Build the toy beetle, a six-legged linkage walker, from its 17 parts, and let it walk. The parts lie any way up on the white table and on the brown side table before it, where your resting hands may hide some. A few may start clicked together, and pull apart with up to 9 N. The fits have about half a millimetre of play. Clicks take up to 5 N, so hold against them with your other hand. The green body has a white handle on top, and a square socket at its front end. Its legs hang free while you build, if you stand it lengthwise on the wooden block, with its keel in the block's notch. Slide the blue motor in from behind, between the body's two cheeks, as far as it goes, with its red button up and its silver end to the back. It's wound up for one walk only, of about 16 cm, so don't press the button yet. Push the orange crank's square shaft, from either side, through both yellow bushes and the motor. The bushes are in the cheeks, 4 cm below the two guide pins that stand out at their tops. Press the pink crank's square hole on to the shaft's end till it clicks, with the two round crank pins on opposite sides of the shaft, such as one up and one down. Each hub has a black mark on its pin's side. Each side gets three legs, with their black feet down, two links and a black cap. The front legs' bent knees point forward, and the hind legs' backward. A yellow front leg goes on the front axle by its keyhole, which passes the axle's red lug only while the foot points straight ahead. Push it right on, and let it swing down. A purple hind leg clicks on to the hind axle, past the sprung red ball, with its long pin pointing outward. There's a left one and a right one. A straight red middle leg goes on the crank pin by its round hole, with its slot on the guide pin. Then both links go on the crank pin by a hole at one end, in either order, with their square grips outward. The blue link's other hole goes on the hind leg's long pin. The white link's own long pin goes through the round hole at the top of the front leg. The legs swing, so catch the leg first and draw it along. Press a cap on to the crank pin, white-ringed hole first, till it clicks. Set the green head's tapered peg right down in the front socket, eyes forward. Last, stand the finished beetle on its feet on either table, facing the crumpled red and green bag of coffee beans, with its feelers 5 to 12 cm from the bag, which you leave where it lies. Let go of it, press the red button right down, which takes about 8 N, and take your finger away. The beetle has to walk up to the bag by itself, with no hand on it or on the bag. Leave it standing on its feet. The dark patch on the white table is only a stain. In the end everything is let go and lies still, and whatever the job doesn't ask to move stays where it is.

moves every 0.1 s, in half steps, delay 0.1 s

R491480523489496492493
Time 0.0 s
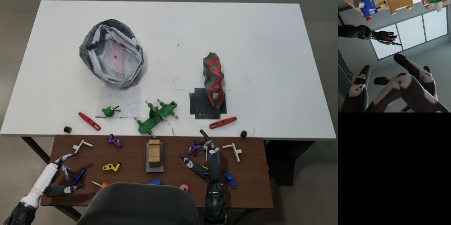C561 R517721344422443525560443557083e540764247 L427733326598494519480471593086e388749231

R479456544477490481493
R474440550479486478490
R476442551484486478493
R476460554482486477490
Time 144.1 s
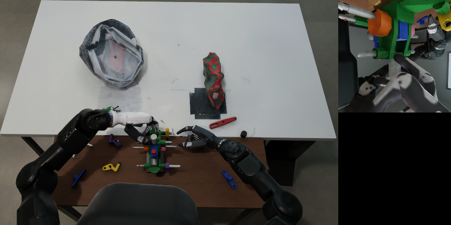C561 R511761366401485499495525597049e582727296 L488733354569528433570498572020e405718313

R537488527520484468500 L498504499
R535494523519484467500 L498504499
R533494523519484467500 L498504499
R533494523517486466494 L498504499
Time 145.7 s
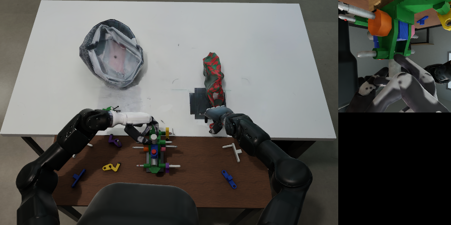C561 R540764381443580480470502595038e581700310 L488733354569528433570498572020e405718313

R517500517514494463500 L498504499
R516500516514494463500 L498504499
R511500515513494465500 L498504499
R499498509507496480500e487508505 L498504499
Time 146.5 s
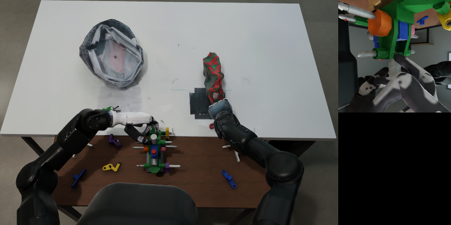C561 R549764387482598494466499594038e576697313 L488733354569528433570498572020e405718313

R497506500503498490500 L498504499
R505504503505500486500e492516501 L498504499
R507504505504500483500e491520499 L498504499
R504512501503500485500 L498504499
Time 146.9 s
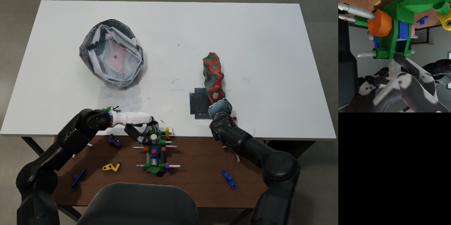C561 R551764389492600498465499594038e574698314 L488733354569528433570498572020e405718313

R505516496502502487500 L498504499
R500512497500500493500 L498504499
R493510495 L498504499
R496506495 L498504499
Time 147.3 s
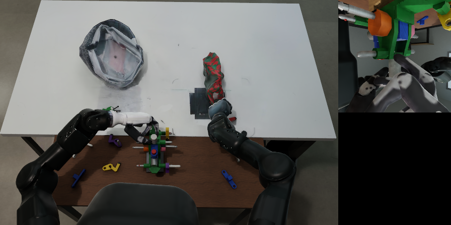C561 R552765389500600500466500594038e573701314 L488733354569528433570498572020e405718313

R497504498 L498504499
R497504498 L498504499
R497504498 L498504499
R497504498 L498504499
R497504498 L498504499
L498504499
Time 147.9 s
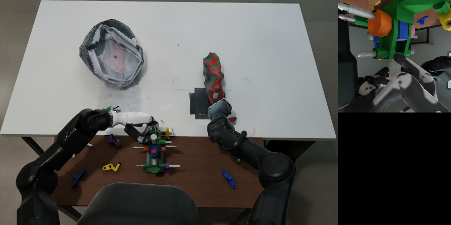C561 R552765389500600499465500594038e573701314 L488733354569528433570498572020e405718313

L498504499
L498504499
L498504499
R500506500 L498504499
R500510500 L498504499
R501514498 L498504499
R501516498e500530490 L498504499
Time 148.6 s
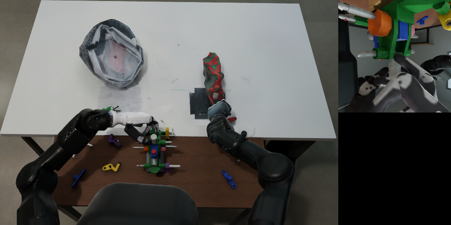C561 R552767388500600499466501594038e572702314 L488733354569528433570498572020e405718313

R502518501e500536490 L498504499
R503530492 L498506499
R503532490 L498506499
R501522496 L498504499
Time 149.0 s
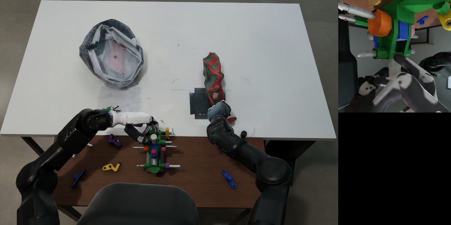C561 R552769389499600499466500594038e572707312 L488733354569528433570498572020e405718313

R498512499e497522493 L498504499
R500506500e499516494 L498504499
R499510494 L498504499
R501508496 L498504499
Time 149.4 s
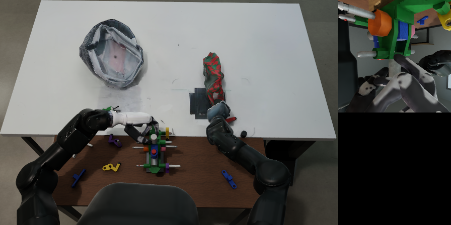C561 R552770389499600500466500594038e572709312 L488733354569528433570498572020e405718313

L498504499
L498506499
L498504499
L498504499
L498504499
L500504497
R500506500 L498504499
R500512500 L498504499
R500514500 L498504499
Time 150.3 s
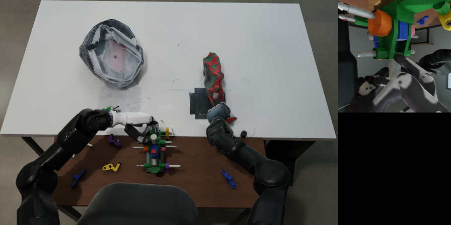C561 R552772389500600499466501594038e572710312 L488733354569528433570498572020e405718313

R498514499e494528491 L498504499
R497514500e494532488 L498504499
R499522492 L498504499
R500518490497502500465 L500504497
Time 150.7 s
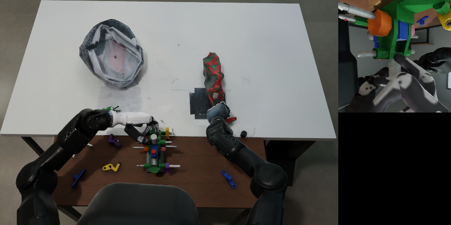C561 R552773390499600500465500594038e571713311 L488733354569528433570498572020e405718313

R500506497500500500465 L498504499
R500502500500500500486 L498504499
R501502498500502500486 L498504499
R501502498500502500486 L498504499
L498504499
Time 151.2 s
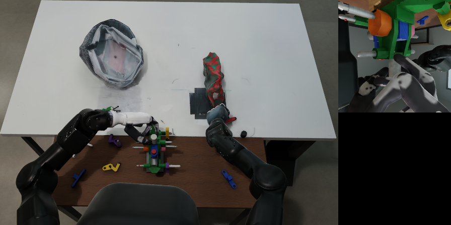C561 R552774389500600500466500594018e570715310 L488733354569528433570498572020e405718313

L498504499
L498504499
L500504497
L498504499
L498504499
L500504497
L498504499
R498474499 L498504499
R497448498499498502490 L498504499
R486442495498496516490 L498504499
R487444493499496529490e543494481 L498504499
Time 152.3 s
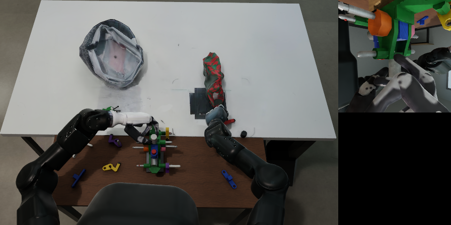C561 R549772386496600496465502594018e572714310 L488733354569528433570498572020e405718313

R487458483496496534490e544508473 L500504497
R488478472493496534490 L498504499
R486490465490496535490 L498504499
R484482471493498537490 L498504499
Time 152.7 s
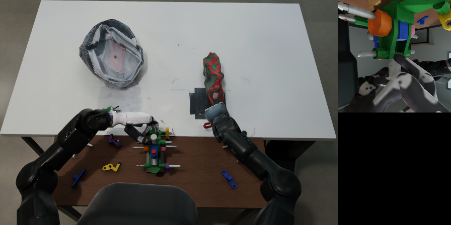C561 R543764382472595491463498593018e579714306 L488733354569528433570498572020e405718313

R484476474495500538490 L498504499
R483478473496500536490 L498504499
R482482470494500535490e519530470 L498506499
R479482470493502537490e515536469 L498504499
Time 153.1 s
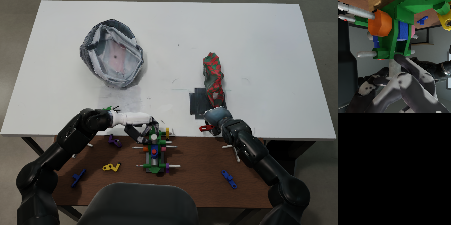C561 R538760377446583486464492593018e584717301 L488733354569528433570498572020e405718313

R474488467492504539490 L498504499
R472492463490504537490 L498504499
R474488467490506537490 L498504499
R475484470493508537490 L498504499
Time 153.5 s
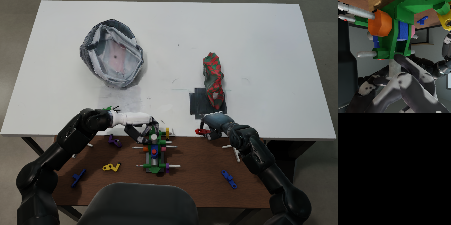C561 R531756370425564483469489595018e586723296 L488733354569528433570498572020e405718313

R473484469493508537490 L498504499
R470486466492508536490 L498504499
R467488467489512536490 L498504499
R463486466489512536490e480554463 L498504499
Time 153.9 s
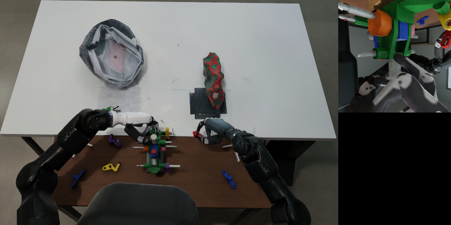C561 R526752364410541485479489597018e587730290 L488733354569528433570498572020e405718313

R461484465489512536490e474556461 L498504499
R458488463487510535490 L498504499
R470498473491506523490 L500504497
R477494481494508518490 L498504499
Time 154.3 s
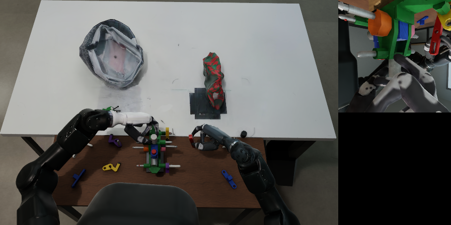C561 R520749358402518490489493599018e583739283 L488733354569528433570498572020e405718313

R479488485494510518490 L498504499
R477486484494508518490 L498504499
R480490486497506515490 L498504499
R487492491496504509490 L498504499
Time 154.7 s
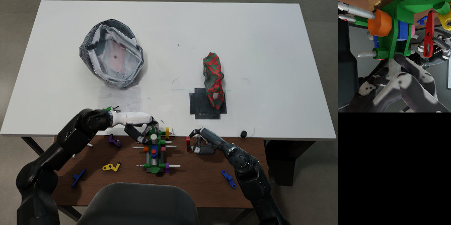C561 R517747355400505495495496600018e578744280 L488733354569528433570498572020e405718313

R481494492495504507490e384558491 L498504499
R465492490496504509490e389548494 L498504499
R443490484496498517490 L498504499
R457488489498498513490 L498504499
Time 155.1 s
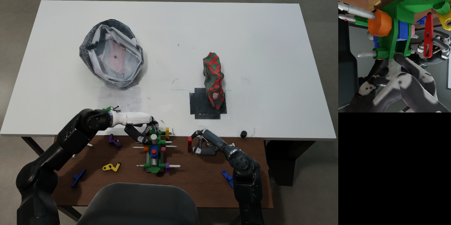C561 R516747354400503499499500600018e564752277 L488733354569528433570498572020e405718313

R478488496501502508490 L498504499
R487492501 L498504499
R493494503 L498504499
R499494504 L500504497
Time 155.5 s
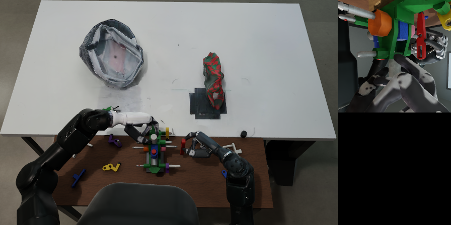C561 R512747353400498499499501600018e557755277 L488733354569528433570498572020e405718313

R502494504 L498504499
R502494504 L498504499
R502496504 L498504499
R500496503 L498504499
L498504499
L498504499
L498504499
L498504499
R496494502 L498504499
R493490503 L498504499
R484490501 L498504499
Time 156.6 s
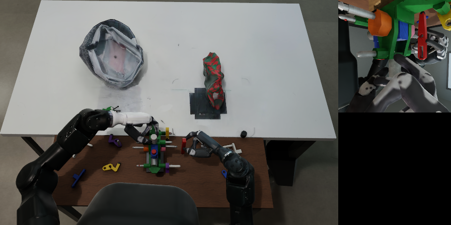C561 R513746353400499500500500600018e556755277 L488733354569528433570498572020e405718313

R480492500 L498504499
R486496500 L498504499
R491496499 L498504499
R497498498 L498504499
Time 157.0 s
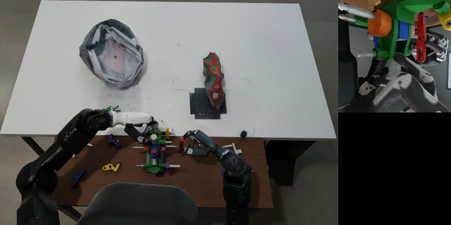C561 R511745353400498500500500600018e553755278 L488733354569528433570498572020e405718313

L500504497
L498504499
L498504499
L498504499
L498504499
R496500499 L500504497
R494500498 L498504499
R491500499 L498504499
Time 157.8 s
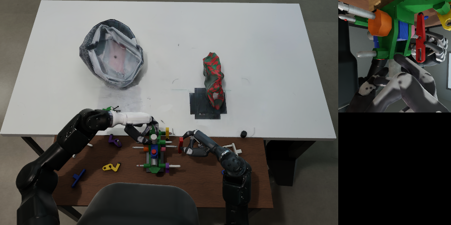C561 R510745353400498500500500600018e552755278 L488733354569528433570498572020e405718313

R490500500 L498504499
R490502500 L498504499
R490502497 L498504499
R491504499 L500504497
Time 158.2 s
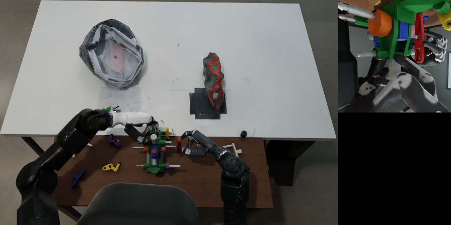C561 R509745353400498500500500600018e550755278 L488733354569528433570498572020e405718313

R492506497 L498504499
R494504498 L498504499
R498504499 L498504499
L498504499
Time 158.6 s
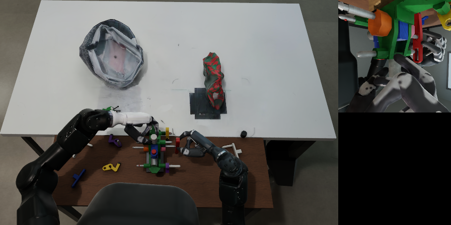C561 R508745353400497499499500600018e549755278 L488733354569528433570498572020e405718313

L498504499
L500504497
L498504499
L498504499
L498504499
R493500500 L498504499
R487500501 L500504497
R490500500 L498504499
R488498499 L498504499
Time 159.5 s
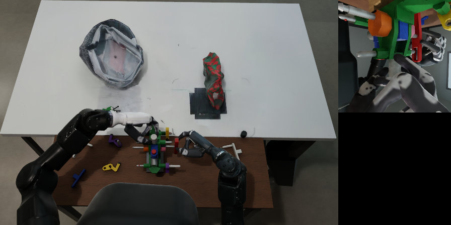C561 R507746353400498499499500600018e549755277 L488733354569528433570498572020e405718313

R486498500 L498504499
R486498500 L498504499
R481498496 L498504499
R476498495 L498504499
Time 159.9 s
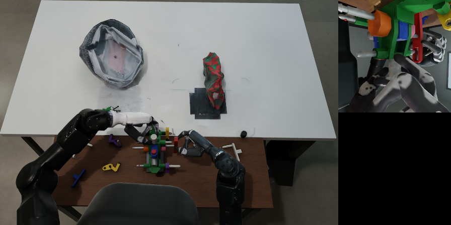C561 R506745354400499501501499600018e547755277 L488733354569528433570498572020e405718313

R476500495 L500504497
R477500494 L498504499
R485500494e481502499 L498504499
R493500495e486500500 L498504499
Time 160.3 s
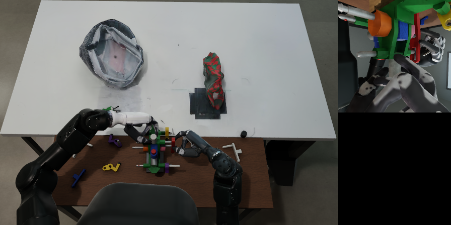C561 R504746353400499501501499600018e545756277 L488733354569528434570498572020e405718313

R492500497 L498504499
R494500498 L498504499
L500504500
L500504500
L498504499
R491500499 L498504499
R487500498 L498504499
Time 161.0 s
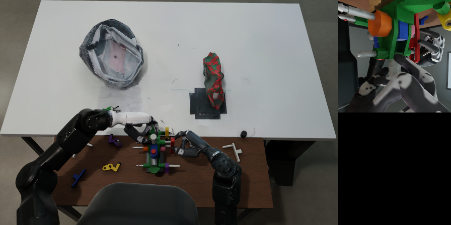C561 R503746353400498501501500600018e543756277 L488733354569528434570498572020e405718313

R487500498 L498504499
R484498498 L498504499
R483498500 L498504499
R484498498 L500504500
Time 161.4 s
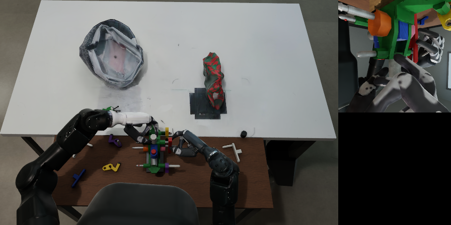C561 R501745353400498500500499600018e542755278 L488733354569528433570498572020e405718313

R491498499 L498504499
R496498499e487500498 L498504499
Re488500499 L498504499
L500504500
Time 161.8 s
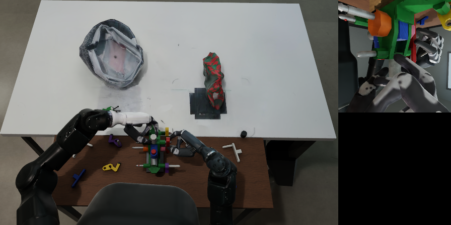C561 R499745353400498500500500600018e540755278 L488733354569528433570498572020e405718313

L498504499
L498504499
L498504499
L500504500
L500504500
R500500500499500502490 L498504499
R500500500499500502515 L498504499
R500500500499500502515 L498504499
R500500500500500503510 L500504500
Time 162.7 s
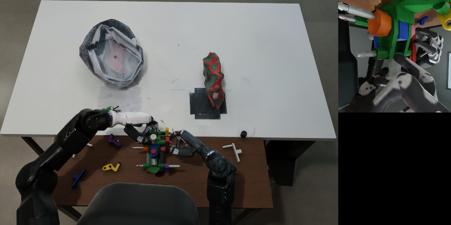C561 R499745353400497500500500600020e539755278 L488733354569528433570498572020e405718313

R502500504 L500504500
L498504499
L498504499
L498504499
L500504500
L500504500
L498504499
L498504499
L500504500
L500504500
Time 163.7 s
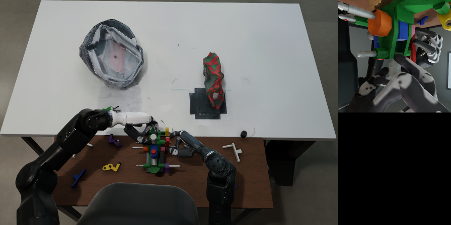C561 R498745353400496499499500600022e539756278 L488733354569528433570498572020e405718313

L498504499
R527502500 L498504499
R554502500 L498504499
R563516501503500485500 L500504500
R557526499507500473500 L500504500
R546532494508500464500 L498504499
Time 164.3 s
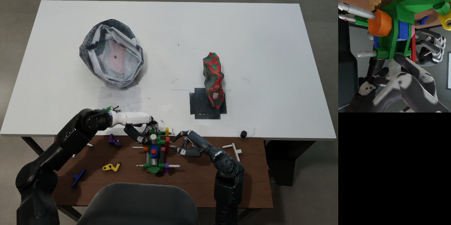C561 R506746353400499499499498600022e544756277 L488733354569528433570498572020e405718313

R544534490511500461500 L498504499
R543532489511500461500 L498504499
R544534490511500461500 L500504500
R542530486511498461500 L500504500
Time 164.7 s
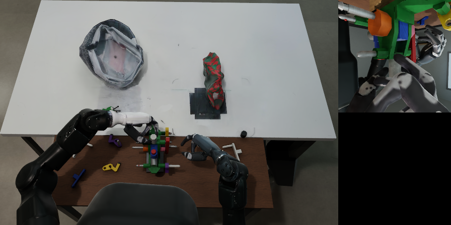C561 R513753352403525500498492600022e551756275 L488733354569528433570498572020e405718313

R544530487509498460500 L498504499
R547526487509496460500 L498504499
R545524485509496460500 L498504499
R548524485512496459500 L500504500
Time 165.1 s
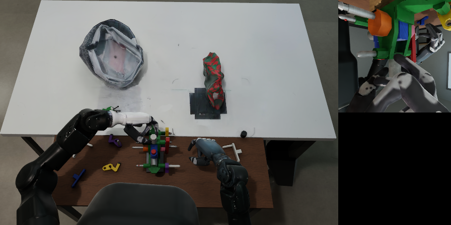C561 R520758349413550500493486599022e558756273 L488733354569528433570498572020e405718313

R546522484509494460500 L500504500
R547520482508494461500 L498504499
R546516484509494460500 L498504499
R546516481509494460500 L498504499
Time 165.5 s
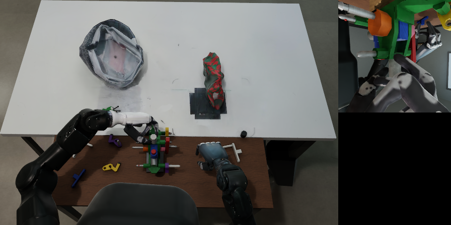C561 R528762347430571502484482597022e564755271 L488733354569528433570498572020e405718313

R544514480508494461500 L500504500
R547512479506492460500 L500504500
R545510478506492460500 L498504499
R547506479508492461500 L498506499
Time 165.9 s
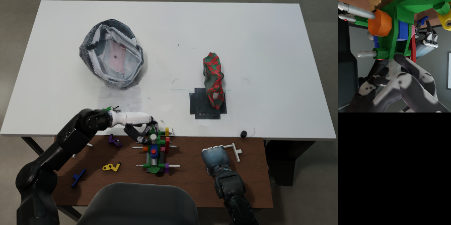C561 R535765343451587503474482595022e570754268 L488733354569528433570498572020e405718313

R544506477506492460500 L498504499
R544504477506492460500 L498504499
R541500477506490460500 L500504500
R542498476506490460500 L500504500
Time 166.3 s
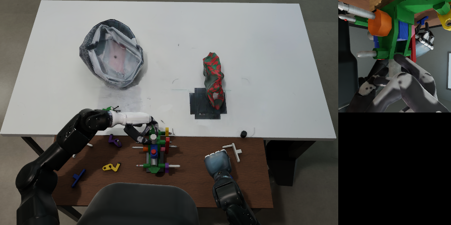C561 R542766339476597506464486592022e575753266 L488733354569528433570498572020e405718313

R540496475505490462500 L498504499
R526498484504494478500 L498504499
R525496486502496480500 L498504499
R526496484503494475500 L500504500
